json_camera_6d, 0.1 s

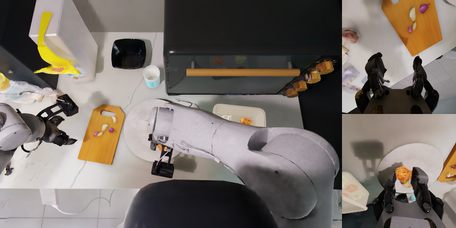R -33 113 812, -11 38 92, -98 -19 -4, 41. L -370 67 782, 15 15 98, 70 68 -21, 76. Camera 877, 0 -29 -96
{"right": {"position": [-0.033, 0.113, 0.812], "rotation": [-0.157, 0.907, -0.391, -0.981, -0.188, -0.042], "gripper": 0.041}, "left": {"position": [-0.370, 0.067, 0.782], "rotation": [0.697, -0.717, -0.001, 0.701, 0.682, -0.210], "gripper": 0.076}}

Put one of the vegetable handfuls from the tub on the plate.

{"right": {"position": [-0.053, 0.126, 0.842], "rotation": [-0.131, 0.907, -0.400, -0.984, -0.167, -0.056], "gripper": 0.038}, "left": {"position": [-0.370, 0.067, 0.782], "rotation": [0.697, -0.717, -0.001, 0.700, 0.682, -0.211], "gripper": 0.077}}
